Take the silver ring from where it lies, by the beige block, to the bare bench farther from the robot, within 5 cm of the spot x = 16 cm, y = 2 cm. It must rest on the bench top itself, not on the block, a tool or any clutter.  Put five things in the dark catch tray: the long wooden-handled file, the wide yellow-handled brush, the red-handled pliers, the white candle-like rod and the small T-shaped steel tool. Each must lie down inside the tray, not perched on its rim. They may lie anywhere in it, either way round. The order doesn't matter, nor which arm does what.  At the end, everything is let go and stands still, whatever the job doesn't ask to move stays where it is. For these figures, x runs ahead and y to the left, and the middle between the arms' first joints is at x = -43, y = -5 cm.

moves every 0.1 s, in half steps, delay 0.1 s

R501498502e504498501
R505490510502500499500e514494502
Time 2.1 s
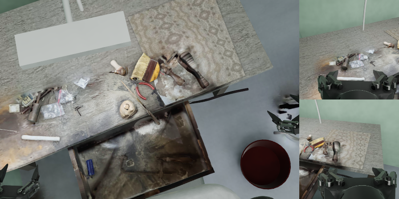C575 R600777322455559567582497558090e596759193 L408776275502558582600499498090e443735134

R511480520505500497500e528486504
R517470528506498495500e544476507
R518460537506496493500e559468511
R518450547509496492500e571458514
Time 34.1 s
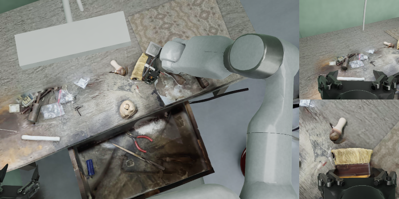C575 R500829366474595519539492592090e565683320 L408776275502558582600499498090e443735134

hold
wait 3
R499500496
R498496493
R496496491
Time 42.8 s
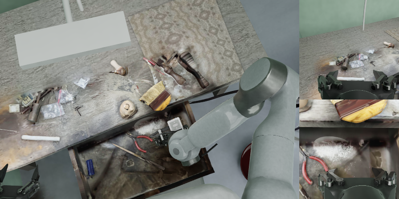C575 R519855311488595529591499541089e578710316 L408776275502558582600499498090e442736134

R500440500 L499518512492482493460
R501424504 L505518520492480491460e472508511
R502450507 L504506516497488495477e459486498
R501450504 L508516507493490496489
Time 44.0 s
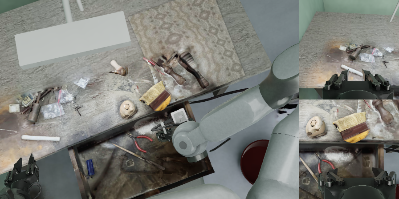C575 R520822311488595528591499541089e591686314 L407787282483571568593489535037e415734143

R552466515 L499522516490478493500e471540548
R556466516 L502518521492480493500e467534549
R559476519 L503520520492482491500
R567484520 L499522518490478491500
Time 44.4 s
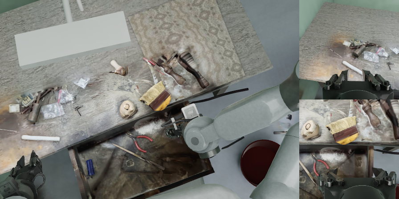C575 R530816313488595528591499542089e601680308 L406791284477577559585487550037e411741152

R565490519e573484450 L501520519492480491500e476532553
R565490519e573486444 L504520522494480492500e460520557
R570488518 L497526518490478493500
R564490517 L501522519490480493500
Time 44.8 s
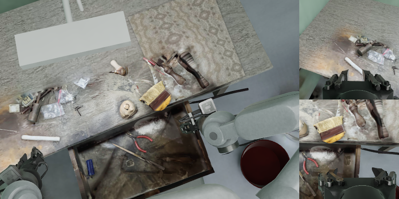C575 R543815317488595528591499542089e613677300 L406796287473583549575486565037e408749164

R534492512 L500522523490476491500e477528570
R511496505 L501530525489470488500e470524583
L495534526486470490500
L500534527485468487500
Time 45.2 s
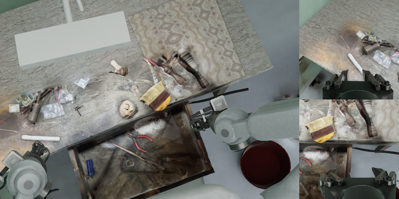C575 R547814318488595528591499541089e619675294 L405802291470589536559488580037e401751180

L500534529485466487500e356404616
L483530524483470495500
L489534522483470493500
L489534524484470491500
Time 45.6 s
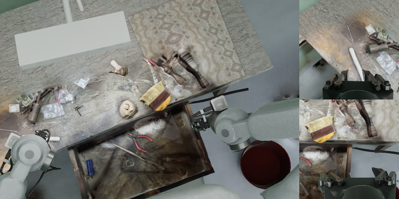C575 R547814318488595529591499541089e619675294 L407809296473595518536492593037e385741201

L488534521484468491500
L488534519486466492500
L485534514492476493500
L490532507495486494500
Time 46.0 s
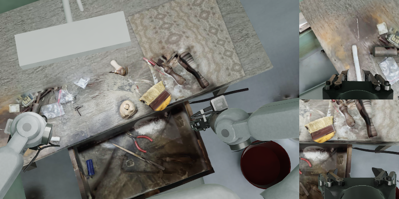C575 R547814318488595529591499541089e619675294 L405816300478597504515499599037e380735215

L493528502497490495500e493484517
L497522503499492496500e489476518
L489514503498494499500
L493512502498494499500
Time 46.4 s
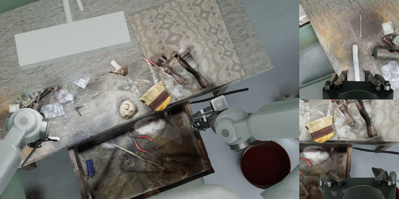C575 R547814318488595529591499541089e619675294 L404821300481598501509500600037e379733217

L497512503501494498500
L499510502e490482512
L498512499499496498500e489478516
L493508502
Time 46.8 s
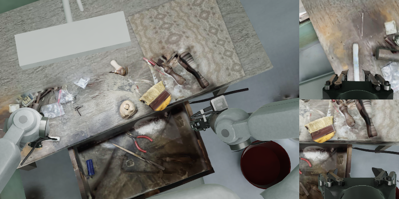C575 R547814318488595529591499541089e619675294 L404823300483598501506500600037e379732219

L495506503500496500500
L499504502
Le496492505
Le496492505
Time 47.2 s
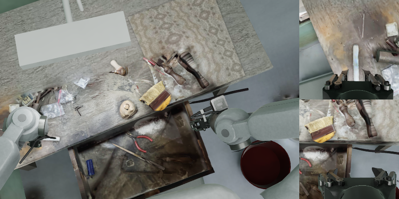C575 R547814318488595529591499541089e619675294 L404824301483599500504500600037e379731220

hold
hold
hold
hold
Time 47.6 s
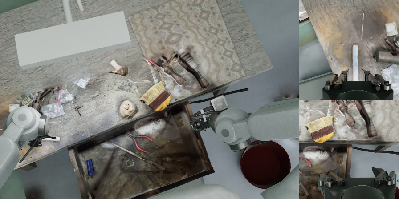C575 R547814318488595529591499541089e619675294 L404824301483598500504500600037e378730220

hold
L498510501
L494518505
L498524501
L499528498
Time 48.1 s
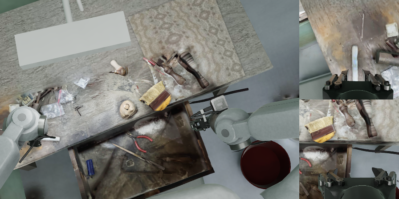C575 R547814318488595529591499541089e619675294 L403827301482598501504500600037e379730220

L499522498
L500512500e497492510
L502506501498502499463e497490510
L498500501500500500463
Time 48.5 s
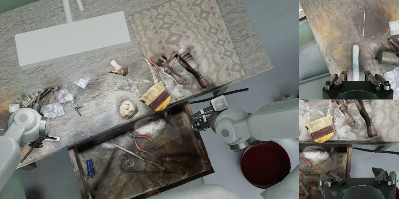C575 R547814318488595529591499541089e619675294 L403830301483598500504501600025e379731221

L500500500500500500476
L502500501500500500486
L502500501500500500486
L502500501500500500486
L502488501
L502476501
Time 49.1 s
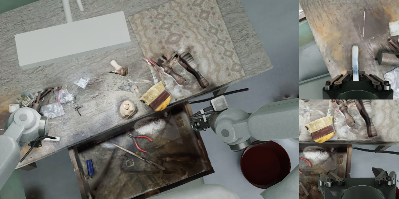C575 R547814318488595529591499541089e619675294 L403830301483598499504501600015e378729221

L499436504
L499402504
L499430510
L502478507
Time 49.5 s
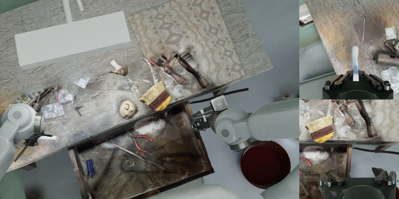C575 R547814318488595529591499541089e619675294 L402816301482598500504501600015e376726220

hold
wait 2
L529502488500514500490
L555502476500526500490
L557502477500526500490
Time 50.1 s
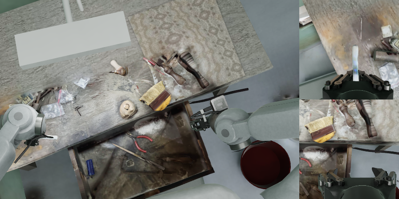C575 R547814318488595529591499541089e619675294 L408816299482598501513501599015e376725220

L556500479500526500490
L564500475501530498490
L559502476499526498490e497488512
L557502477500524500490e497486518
